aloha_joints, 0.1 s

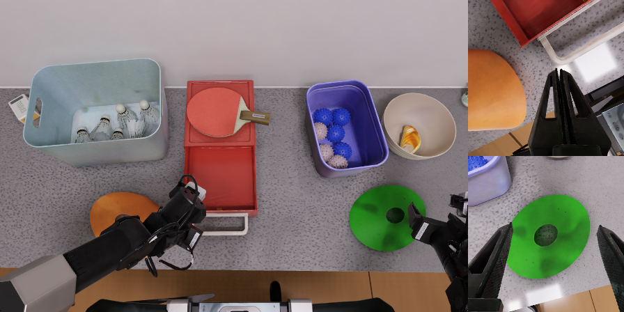R joints -22 63 -38 12 7 -1, 248 -403 209, 71 -20 -67, -27 -96 0, 74. L joints -47 97 -63 34 9 -13, 239 118 128, 28 -17 -94, -51 -86 0, 5. Camera 121 6 873, 36 0 -93, 0 -100 0
[-0.818, 1.696, -1.107, 0.589, 0.151, -0.229, 0.05, -0.387, 1.095, -0.671, 0.211, 0.116, -0.024, 0.77]

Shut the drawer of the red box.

[-0.989, 1.805, -0.993, 0.424, 0.163, -0.267, 0.04, -0.387, 1.095, -0.671, 0.211, 0.116, -0.024, 0.78]
